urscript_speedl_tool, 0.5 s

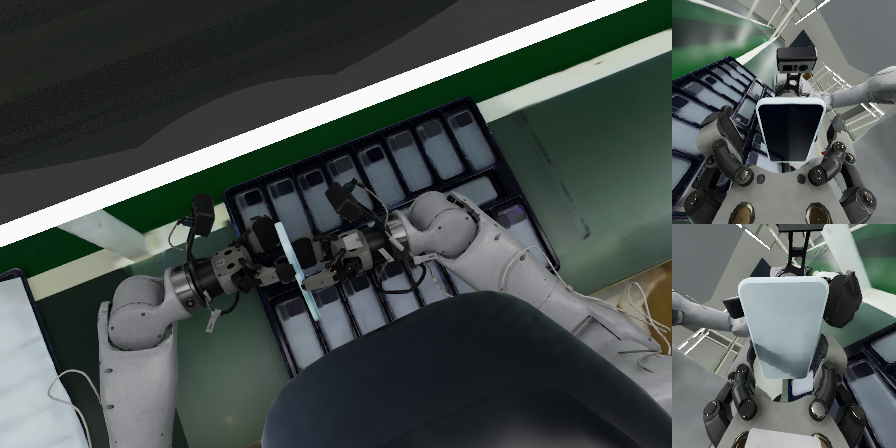R -58 799 128, -94 -5 -33, -27 70 66, 82. L -75 770 162, 91 -3 42, 27 -71 -65, 117. Camera 1015, 0 97 24, 100 0 0

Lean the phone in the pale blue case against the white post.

speedl(in_tool([0.001, -0.001, 0.000, 0.00, 0.00, 0.00]), a=5) # right
rq_move(125) # right
speedl(in_tool([0.002, 0.015, 0.003, 0.00, 0.00, 0.00]), a=5) # left
rq_move(110) # left
